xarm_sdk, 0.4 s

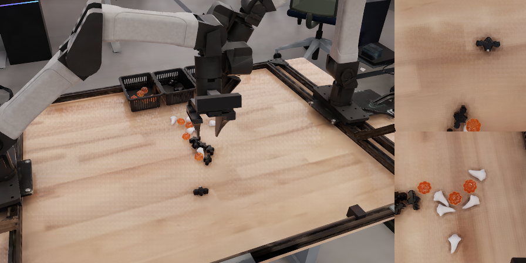R 81 -119 99, 6 44 -89, 99 -17 -1, 33. L -60 -12 84, -28 5 -96, 17 99 0, 43. Camera -727 264 595, 77 -29 -57, -35 -94 0
right.set_servo_cartesian([81.4, -118.5, 99.4, -179.1, -26.5, 79.7])
right.set_gripper_position(380)
left.set_servo_cartesian([-59.7, -12.4, 83.9, 179.8, -16.3, 170.4])
left.set_gripper_position(499)

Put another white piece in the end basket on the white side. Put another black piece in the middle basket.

right.set_servo_cartesian([67.7, -118.8, 76.5, -180.1, -23.8, 72.9])
right.set_gripper_position(400)
left.set_servo_cartesian([-53.1, -15.4, 76.5, 179.5, -13.7, 168.6])
left.set_gripper_position(506)
